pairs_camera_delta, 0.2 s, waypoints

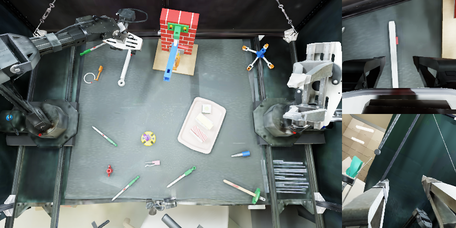R 188 -20 316, -75 30 -59, -12 -94 -32, 41. L -185 -271 873, 3 0 100, 97 25 -3, 45. Camera 877, 1 -23 -97

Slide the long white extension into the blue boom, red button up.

R: position x=-7 y=-3 z=+3 rotation rx=-0.6 ry=+1.0 rz=+0.2 grip=+1 | L: position x=-5 y=-5 z=+14 rotation rx=+0.4 ry=-0.8 rz=-0.7 grip=+1
